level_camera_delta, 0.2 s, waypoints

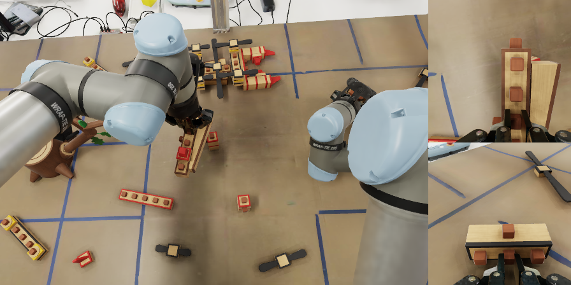R 405 765 479, 60 56 57, 69 0 -72, 13. L -103 606 315, 0 100 0, 98 0 -18, 14. Camera 786, -6 91 41, 100 7 0

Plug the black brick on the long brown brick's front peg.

R501492500500500501487 L510500506500500500486
